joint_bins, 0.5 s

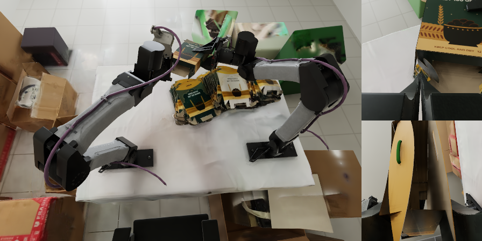R joints 26 99 54 35 -39 96, 355 10 220, 42 90 -14, -25 -3 -97, 47. L joints -36 61 49 -13 -10 -8, 295 123 225, 82 -39 -42, -40 -91 6, 0. Camera -176 132 776, 41 -7 -91, -8 -100 4

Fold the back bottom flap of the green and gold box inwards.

128 128 128 128 128 128 120 130 128 126 125 117 130 0
